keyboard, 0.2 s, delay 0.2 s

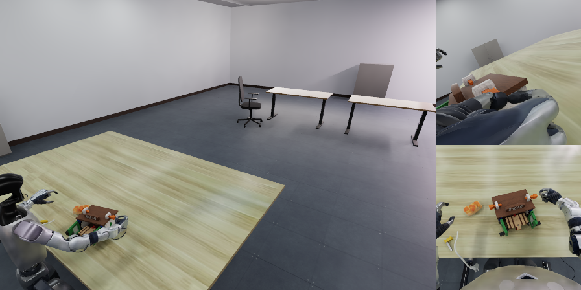R -607 983 1136, -68 -8 73, 65 39 65, 0, tips -8 88 128, -4 102 127, -12 81 87, -26 81 86, -39 85 77. L -1022 894 1208, 62 61 49, 23 -75 62, 41, tips 0 70 136, 0 126 135, 12 82 88, 27 82 88, 40 85 79. Camera 1109, 0 41 91, 100 0 0

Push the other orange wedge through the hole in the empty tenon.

L> z4
